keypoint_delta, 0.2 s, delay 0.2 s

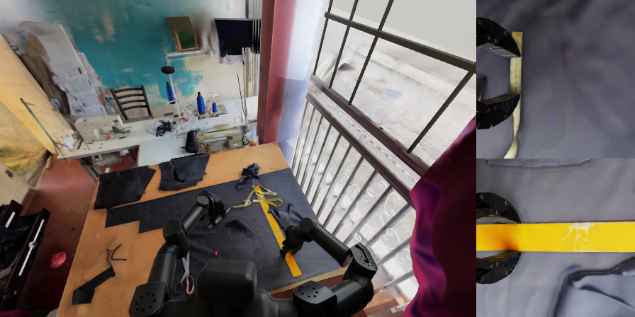R 243 1235 421, 0 100 0, 95 0 30, 47. L -169 1234 637, 1 100 0, 71 -1 70, 61. Camera 1246, -2 72 69, 100 3 0

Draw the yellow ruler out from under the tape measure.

R507500475543500512457500485 L499502499496501497502500503
